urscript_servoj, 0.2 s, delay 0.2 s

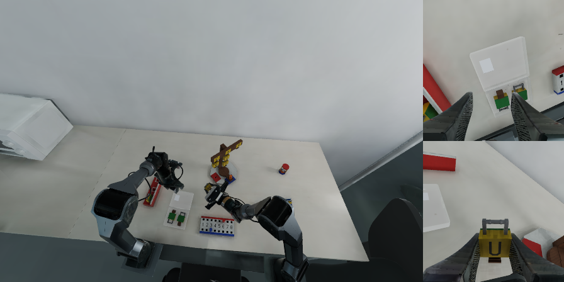R joints 50 121 -41 5 -50 -22, 313 49 67, 63 67 -40, 78 -54 32, 33. L joints -2 101 -61 -12 66 20, 268 227 116, -14 -14 -98, -36 -91 18, 49. Camera -56 18 917, 63 4 -78, 10 -100 2
servoj([0.8691, 2.1056, -0.7098, 0.0827, -0.8665, -0.3867]) # right
rq_move(169) # right
servoj([-0.0306, 1.7568, -1.0713, -0.2120, 1.1460, 0.3566]) # left
rq_move(129) # left

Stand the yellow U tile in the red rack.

rq_move(196) # right
servoj([-0.0609, 1.8056, -1.1420, -0.4450, 1.1360, -0.1745]) # left
rq_move(127) # left
